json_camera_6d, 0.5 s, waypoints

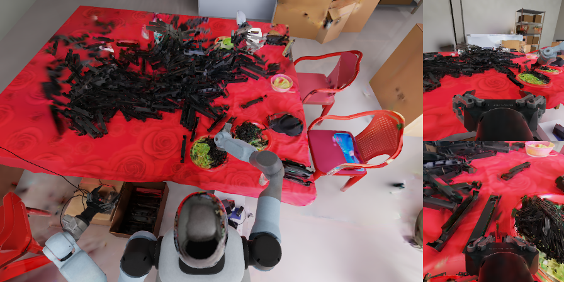R 123 -61 1520, 19 -18 97, 96 26 -14, 14. L -484 232 1066, 36 -59 72, 92 34 -18, 104. Camera 1246, 3 -55 -84
{"right": {"position": [0.123, -0.061, 1.520], "rotation": [0.227, -0.948, -0.221, 0.955, 0.261, -0.140], "gripper": 0.014}, "left": {"position": [-0.484, 0.232, 1.066], "rotation": [0.132, -0.733, -0.667, 0.924, 0.335, -0.185], "gripper": 0.104}}

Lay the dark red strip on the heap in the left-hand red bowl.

{"right": {"position": [0.120, -0.061, 1.511], "rotation": [0.222, -0.950, -0.221, 0.957, 0.255, -0.136], "gripper": 0.004}, "left": {"position": [-0.484, 0.232, 1.066], "rotation": [0.132, -0.733, -0.667, 0.924, 0.335, -0.185], "gripper": 0.104}}
